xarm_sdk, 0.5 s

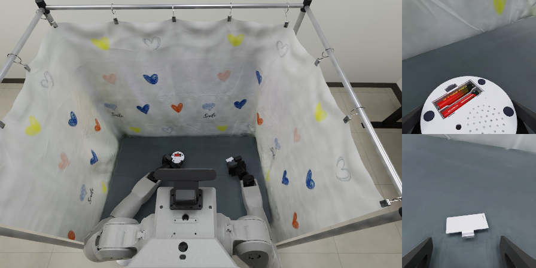R 510 -270 28, 81 31 -50, 34 -94 -4, 66. L 542 94 31, 75 -62 -25, -63 -78 2, 85. Camera -87 -35 1385, 52 -2 -86, -1 -100 2
right.set_servo_cartesian([509.5, -270.1, 28.4, -175.8, -59.6, 16.2])
right.set_gripper_position(620)
left.set_servo_cartesian([542.4, 94.4, 30.6, 175.1, -75.6, -34.4])
left.set_gripper_position(805)

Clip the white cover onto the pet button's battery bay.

right.set_servo_cartesian([540.7, -259.3, 11.1, -175.8, -59.6, 15.7])
right.set_gripper_position(626)
left.set_servo_cartesian([542.5, 94.2, 32.8, 175.2, -75.6, -34.4])
left.set_gripper_position(423)
